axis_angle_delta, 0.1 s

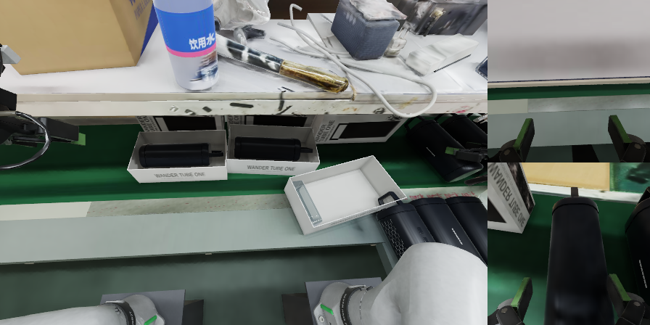R 479 -842 126, 76 18 -62, 22 -98 -1, 91. L 344 357 383, 47 0 -88, 0 -100 0, 90. Camera 72 0 700, 54 -4 -84, -5 -100 2

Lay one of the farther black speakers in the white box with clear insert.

right position: 1.8 -0.6 -1.5; rotation: -0.18 -0.15 -0.97 2.0
